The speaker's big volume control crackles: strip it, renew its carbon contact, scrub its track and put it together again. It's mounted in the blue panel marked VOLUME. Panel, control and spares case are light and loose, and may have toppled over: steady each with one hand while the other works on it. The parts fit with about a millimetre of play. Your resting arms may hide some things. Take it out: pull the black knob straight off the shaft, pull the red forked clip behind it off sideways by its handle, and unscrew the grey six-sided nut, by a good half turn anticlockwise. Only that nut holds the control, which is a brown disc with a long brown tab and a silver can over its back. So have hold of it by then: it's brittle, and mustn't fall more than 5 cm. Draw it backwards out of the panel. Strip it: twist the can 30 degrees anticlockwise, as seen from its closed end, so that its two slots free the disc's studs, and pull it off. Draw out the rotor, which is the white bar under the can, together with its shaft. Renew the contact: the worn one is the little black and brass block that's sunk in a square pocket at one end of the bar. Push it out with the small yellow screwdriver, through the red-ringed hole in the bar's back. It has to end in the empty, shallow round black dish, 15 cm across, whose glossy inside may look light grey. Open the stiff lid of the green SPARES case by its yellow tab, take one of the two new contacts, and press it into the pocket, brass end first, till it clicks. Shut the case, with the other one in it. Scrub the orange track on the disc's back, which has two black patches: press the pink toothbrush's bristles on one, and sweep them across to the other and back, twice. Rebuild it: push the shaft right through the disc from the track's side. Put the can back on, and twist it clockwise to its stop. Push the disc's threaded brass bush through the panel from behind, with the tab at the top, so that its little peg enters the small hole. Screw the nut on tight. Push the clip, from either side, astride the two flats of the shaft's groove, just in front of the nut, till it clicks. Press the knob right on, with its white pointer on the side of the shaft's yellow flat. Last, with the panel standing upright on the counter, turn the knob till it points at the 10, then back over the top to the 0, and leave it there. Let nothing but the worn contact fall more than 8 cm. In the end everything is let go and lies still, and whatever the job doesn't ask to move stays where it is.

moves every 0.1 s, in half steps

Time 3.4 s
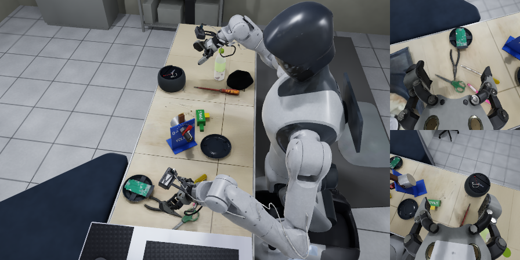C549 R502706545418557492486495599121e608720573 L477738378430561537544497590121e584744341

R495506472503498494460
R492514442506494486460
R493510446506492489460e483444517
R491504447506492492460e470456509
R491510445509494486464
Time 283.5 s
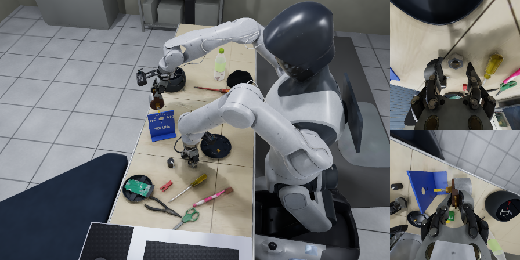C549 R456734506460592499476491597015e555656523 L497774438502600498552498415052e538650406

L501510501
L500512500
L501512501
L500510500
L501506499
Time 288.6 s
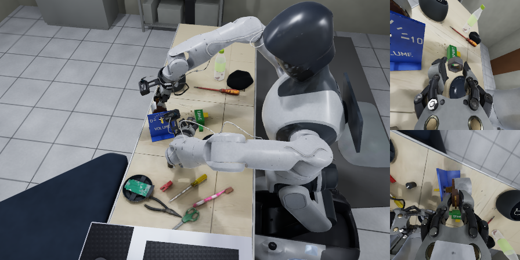C549 R461733490460592498476492597015e556653520 L497746475516527595583445502035e527670375

L447502476515474478490e497552448
L444498473518472478490
L443502469516472479490
L443506466515472478490
L441506465518474478490e507556458
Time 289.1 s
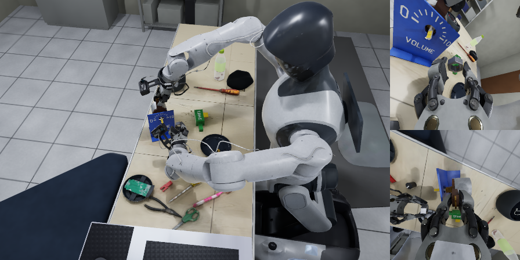C549 R461733490460592498476492597015e556653520 L484747469496512599568428511035e527680366

L443510466518476478490e508564454
L460504478512482486490
L466502482510486490490
L462498481513486488490
L461504476510484488490e512542475
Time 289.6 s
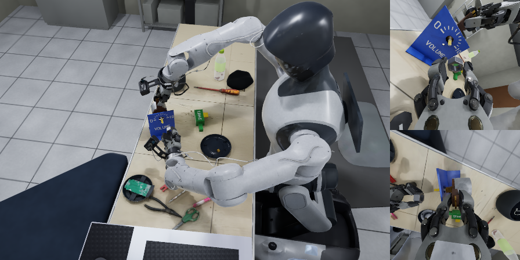C549 R461733490460592498476492597015e556653520 L475748463483502599556418512035e528690361

L476502487506490494490e512538472
L479496498507494496490
L480498508504496496490
L483500511503496497490
L486500511504496499490e503528497
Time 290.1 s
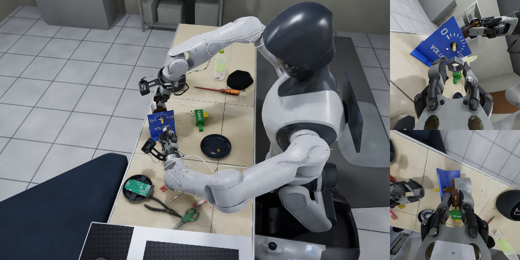C549 R461733490460592498476492597015e556653520 L471748464479499598551415510035e529696359

L486500508e507530493
L484498504503496497490
L484498504503494497490
L486498505
L491500505
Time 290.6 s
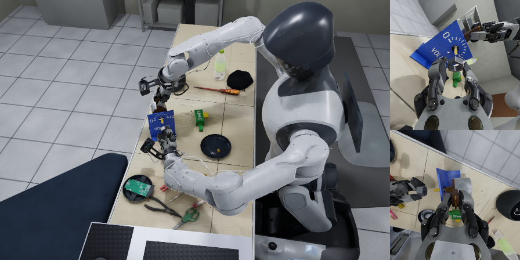C549 R461733490460592498476492597015e556653520 L469749466476497597550414510035e529700359

L493498501e506516494
L494498500e506516492
L493496496
L493498496
L494500497
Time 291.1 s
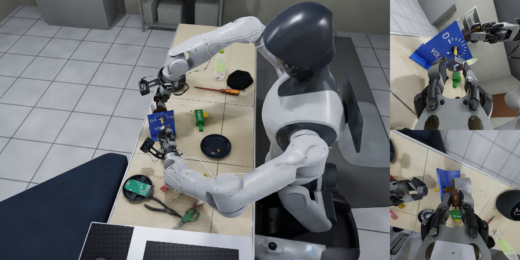C549 R461733490460592498476492597015e556653520 L469749466476497597549414510035e530702359

L494500497
L494498497
L494498497
L494498497
L494498497
L494498497
L494498497
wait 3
R500500492 L497500508498498513490
R502502484 L495500518497498525490
R505500479 L498500524495500530490
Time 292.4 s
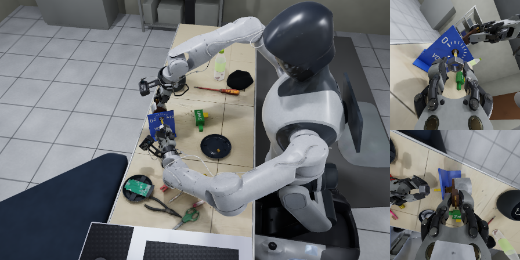C549 R461733489460592498476492597015e556653519 L467748468475496597560421512035e529703360

R505498479 L498504524494500528490
R503498480 L498504521494498525490e501522510
R502498482 L500504520495500524490e503524506
R502498484 L497498514498498518490
R500496492 L497500508500498508490
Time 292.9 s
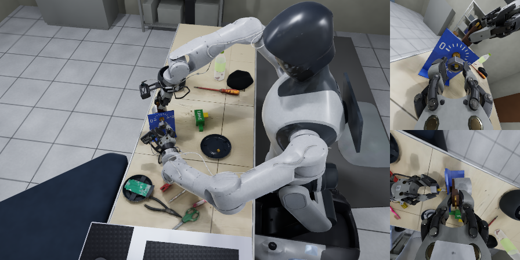C549 R462733485461592498476492597015e556652517 L465748472475495597575436517035e529706363

R500496492 L503498511500500508490
R502498490 L501500513497500514490
R502498487 L500500514498500516490
R502498487 L501500513498500513490
R500498492 L503502509498500507490
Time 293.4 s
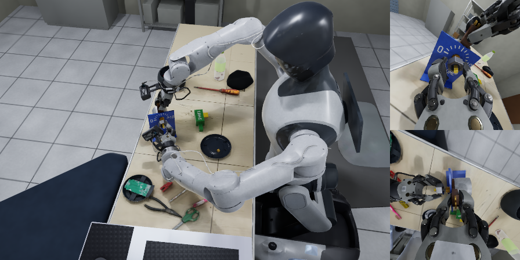C549 R463733483461592498476492597015e556652517 L465748474475494597582445518035e528706365

R499498496 L503500506
R497498497 L503502503
R497498497
R499498499
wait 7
L500500506497500503490
L498502510494502506490
L498498510
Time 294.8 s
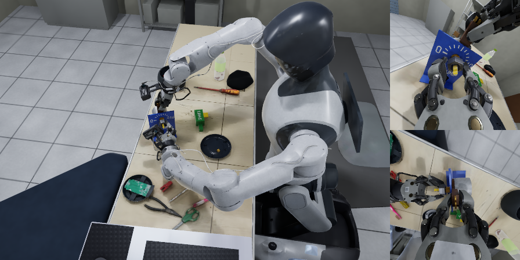C549 R463733483460592498476492597015e556652517 L465749476475496597583447519034e528706366

L497498508
L497498508
L498498510
L498498510
L498500510
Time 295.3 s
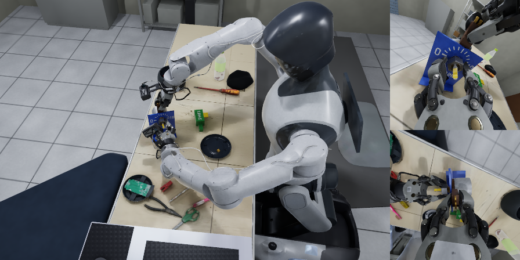C549 R463733483460592498476492597015e556652517 L464748478476496597583448519034e528707367

L498500507512500455490
L500498503525502410490
L501498499529504397490e514534486
L501498499530504395490e517542483
L500498497532502395490
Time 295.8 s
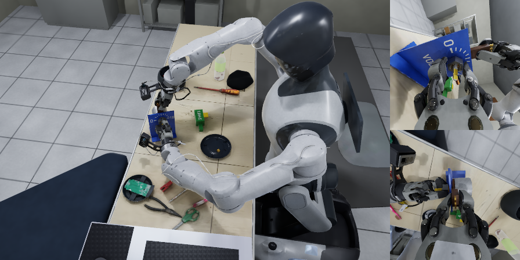C549 R463733483460592498476492597015e556652517 L466748479474495596519402500034e530712366

L500498497531502396490
L500498497529502397490
L500498497528502399490
L500500500517500442490e513528496
L498500504505500487490e508520500
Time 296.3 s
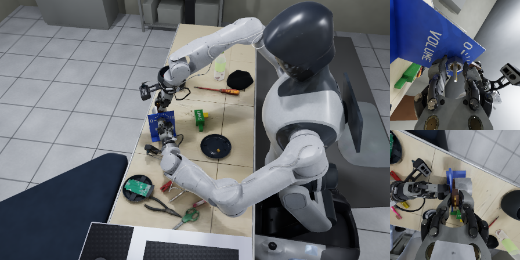C549 R463733483460592497476492597015e556652517 L466746479472495596448417481034e532718365

L498500504
L498500504
L498502504489498544490
L500502503477498589490
L501502501471498600490
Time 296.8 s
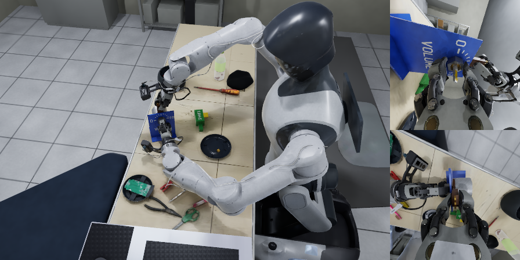C549 R463733483460592498476492597015e556652517 L466747480473494596488401490034e532718366

L501502501469498601490
L500500500471498600490e494488503
L500500500472498601490e497494500
L500498500484498559490
L500500503495500515490
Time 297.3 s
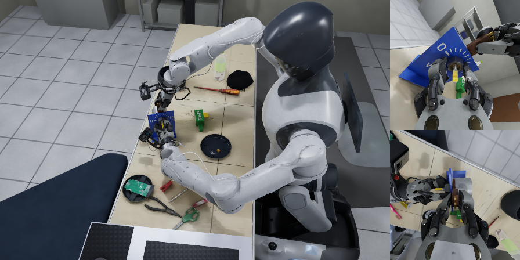C549 R463733483460592498476492597015e556652517 L465748480475495597557418511034e530714367

L500498503488500545490
L500498503477498589490
L501498501472498601490
L501498501472498604490
L503498500471498603490e502500496
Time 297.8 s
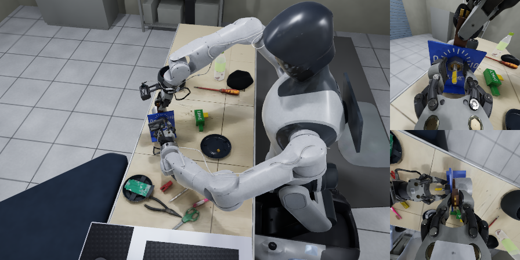C549 R463733483460592498476492597015e556652517 L463748480476497597597490524034e529711368

L503498500472498601490e502502496
L501496501486500555490
L503498503497502511490
L501498504491500531490
L501498501484498562490
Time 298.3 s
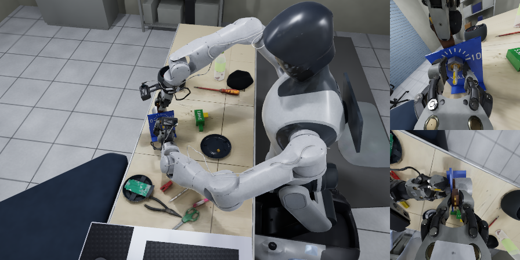C549 R463733483460592498476492597015e556652516 L462747479475498597588541523034e529711368

L504498502481500570490
L504500502480500569490
L503500503480500569490
L503500503481500570490e499494501
L503500503481500562490e499496501
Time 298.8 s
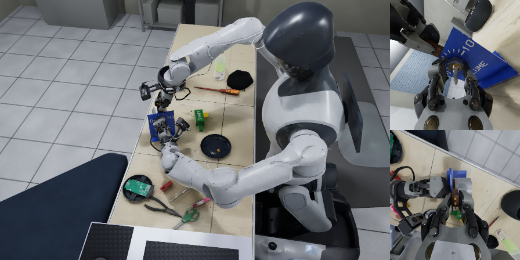C549 R463733483460592497476492597015e556652516 L462746479475499597543590512034e527708369

L503500503485498553490
L504500502485498553490
L504502502485500553490
L504502502485500553490
L506502503485500553490
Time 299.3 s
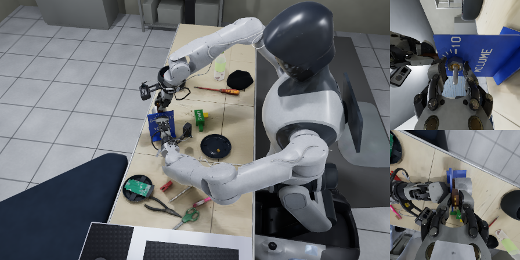C549 R463733483460592498476492597015e556652516 L462744479473499596494600499037e526704370

L506502503489500529464
L506504503496502507463
L506502503497502500463e502506496
L506502503500502500463
L504502502
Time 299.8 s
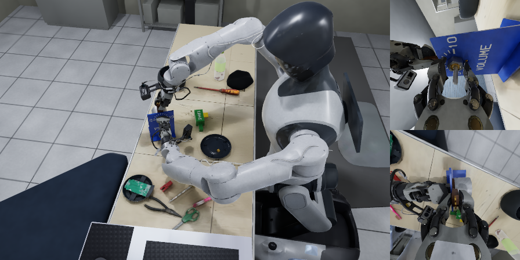C549 R463733483460592498476492597015e556652517 L462744480473500596486599496037e526703371

L504502502
L506502503
L506502503
L504502502
L504502502
L506502503
L506502503
L504502502
L504502502
L506502503
L506502503499502499515
L504502502499502499515
L504502502500502500513
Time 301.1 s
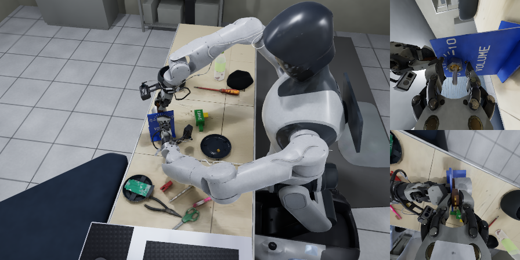C549 R463733483460592498476492597015e556652517 L463745480474500596486599496049e526704370

hold
hold
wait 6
L508500476
R500502500 L514502451
R500504500 L512504434
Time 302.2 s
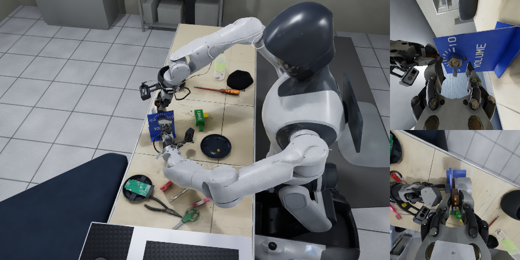C549 R463733483460592498476492597015e556652517 L465745474474500597486599497051e527703365

R500506500 L514502434
R501504499 L514500440490498493484
R501504499 L511500445482498487484e523472437
R503504500 L505492453476500484490e523464443
R503504500 L503490456474498481500
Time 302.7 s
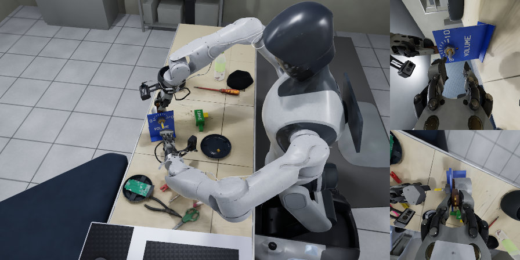C549 R462733483460591498476492597015e556652517 L468747460474518595497598481036e532696352

R503504500 L501484460474496481500
R503504500 L504488460474498481500
R503504500 L504490460474496481500
R503504500 L502490459474494481500
R503504500 L504492458471494481500
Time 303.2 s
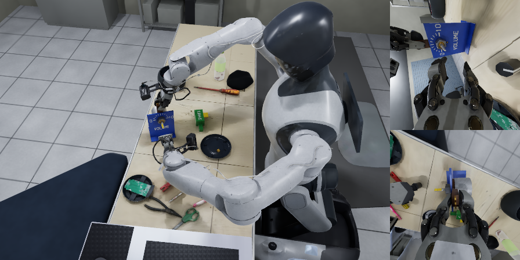C549 R462733483460591498476492597015e556652517 L469747450477547585517588456036e536684346

R503504500 L502494459471494481500
L504496460472494482500
L504500460472492482500
L504504460472492482500
L504504460474492484500e503482503
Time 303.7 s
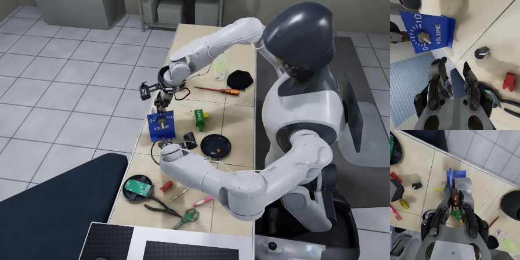C549 R462733483459591498476492597015e556652517 L470749439483571568535569436036e537676345

L502510462471490484500e498486507
L500510462472490485500
L501512463471490487500
L502518462469490485500
L502522462471490487500
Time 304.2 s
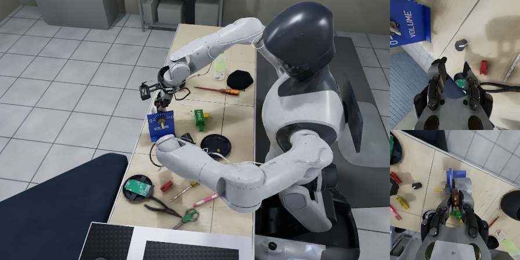C549 R462733483459591498476492597015e556652517 L471754429490589544550543424036e536672350

L501524460469488488500
L502526459468486486500
L502526462469488488500e485466551
L501516477483494494500e492464541
L499512473482494495500
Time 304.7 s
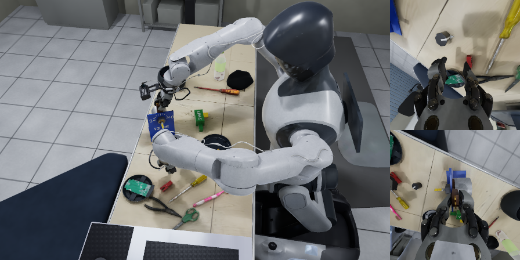C549 R462733483459591498476492597015e556652517 L472760420496598521560519422036e533666359

L501514469479490492500
L502516476480492494500
L500510486489496497500e498474538
L502510487490496498500e499468542
L499506479487496498500
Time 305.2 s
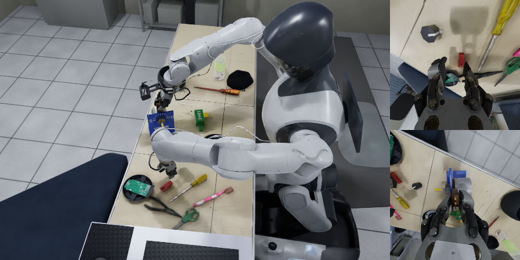C549 R462733483459591498476492597015e556652517 L473764415499600508565507424036e531662368

L499506482489496497500
L499506487492496497500e498484535
L500508489492496497500e499478542
L500506483489496500500
L499506484490496498500
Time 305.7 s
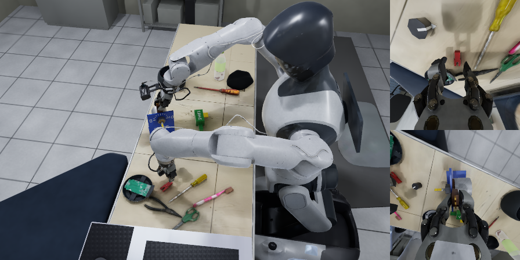C549 R462733483459591498476492597015e556652517 L473765412501600500567499426036e531660375

L502504490493498498500
Le504486527
Le504484524
L502498496
hold
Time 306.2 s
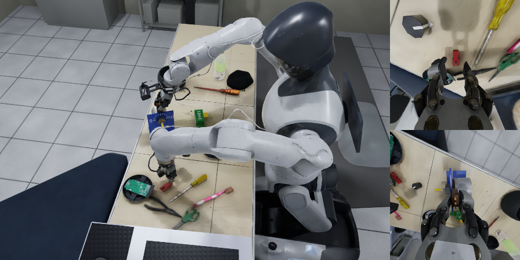C549 R462733483459591498476492597015e556652517 L473766412502600498568498427036e531658378

hold
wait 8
L499518499501500499500
L499532499503500497500
L500536497
L499528499e495504530
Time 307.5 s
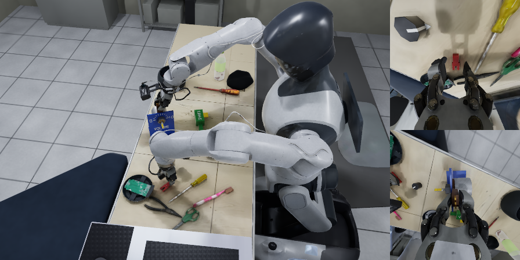C549 R462733483459591498476492597015e556652517 L473771412503600500568498427036e529661379

L499524499e498498535
L500518494
L499514496
L500510500
L499510501e499498523
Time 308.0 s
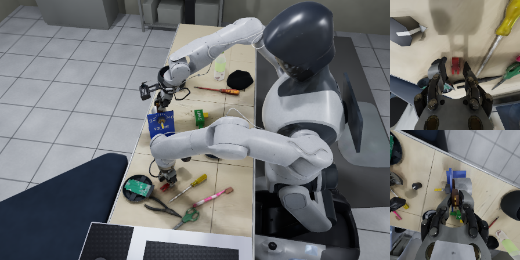C549 R462733483459591498476492597015e556652517 L473775412503600500568498427036e529662383

L497512500e501498527
L499512496
L497508497
L500504500
hold
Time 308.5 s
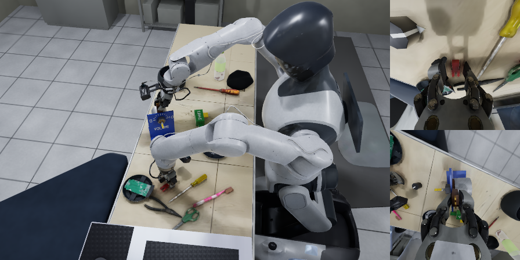C549 R462733483459591498476492597015e556652517 L473777411503600499568497426036e529662387

L499502501503500500464
L500502500501500499464
L500500497500498500478e501498510
L499500499500500500484e501498510
L500502497500500500484
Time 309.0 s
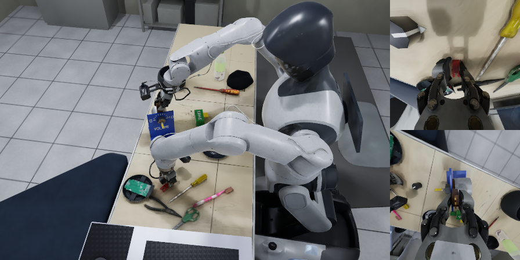C549 R462733483459591498476492597015e556652517 L473777412503600500568498427017e529661388

L500500500500500500484
L500500500
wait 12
L500472500
L500444500
L491444511510488504490
L490460518518476505490
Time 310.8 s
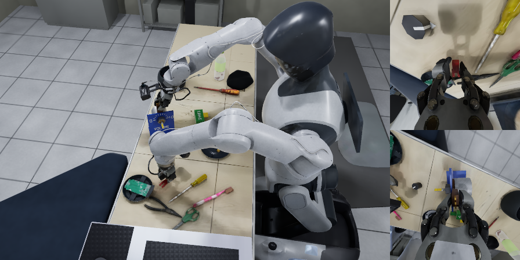C549 R462733483459591498476492597015e556652517 L472769413502600504572502431017e531656386

L492474524521472502490
L489480527523472503490e509486489
L491484528524472502490e507488490
L491484520521470499490
L490484521523470498490
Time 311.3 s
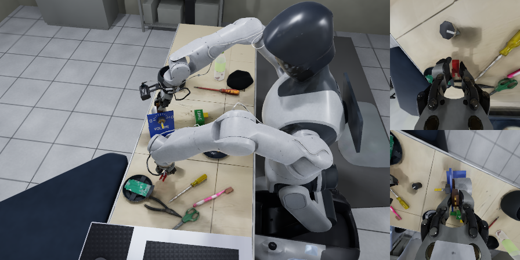C549 R462733483459591498476492597015e556652517 L470764419497597525588514454017e533654381

L490484524524472499490
L491484525526472498490
L491484525526472495490
L491484525524474494490
L492484527526474492490
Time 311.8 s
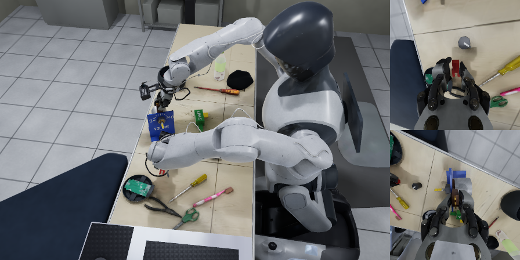C549 R462733483459591498476492597015e556652517 L467760426492589545597518481017e533655375

L491484525526474492490
L491486525526474492490
L492486527526474489490
L494486525527476488490e498522466
L492486524527478488490e497524465
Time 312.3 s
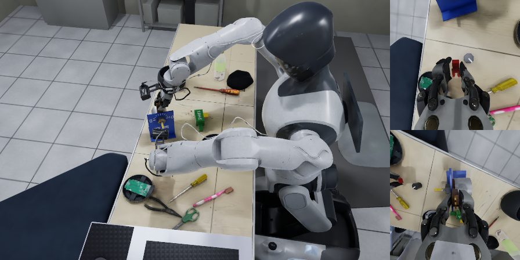C549 R462733483459591498476492597015e556652517 L465756432487577563599510507017e533658369

L491484525529476487490
L489484527527478485490
L490486524527480485490
L490486524529480484490
L491484525529480484490
